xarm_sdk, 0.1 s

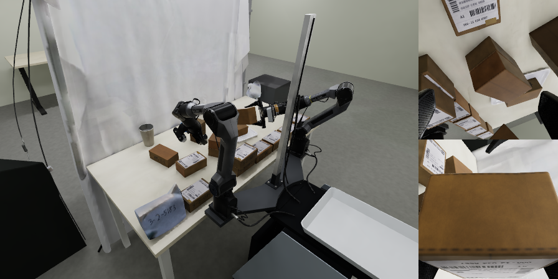R 217 -124 246, 66 72 -21, 43 -13 89, 83. L 295 154 211, 12 -54 -83, 92 -25 30, 98. Camera -414 759 815, 60 -57 -56, -69 -73 0
right.set_servo_cartesian([217.0, -123.7, 245.6, 103.4, -23.2, 132.0])
right.set_gripper_position(709)
left.set_servo_cartesian([294.5, 154.2, 211.2, 160.4, 27.9, 65.6])
left.set_gripper_position(836)

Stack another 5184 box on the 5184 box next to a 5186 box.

right.set_servo_cartesian([239.5, -197.8, 203.6, 113.8, -7.1, 113.9])
right.set_gripper_position(585)
left.set_servo_cartesian([320.4, 175.8, 140.1, 175.9, 17.7, 82.4])
left.set_gripper_position(850)
